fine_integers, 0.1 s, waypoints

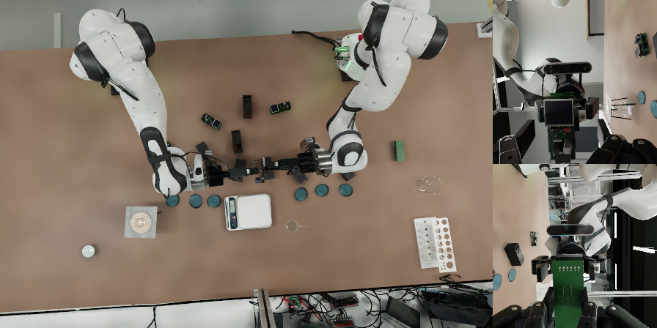R 479 1 291, -5 100 -2, 1 2 100, 35. L 463 50 283, 3 -100 0, 0 0 -100, 74. Camera 584 -39 1525, -11 1 -99, 7 100 0
47884,127,29129,508,-22125,-21713,3471,46340,4996,28324,-283,22018,-22117,7354

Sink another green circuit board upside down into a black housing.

46926,-2545,32766,2263,-23432,-21354,4,46100,9053,28530,-89,22180,-22024,7450
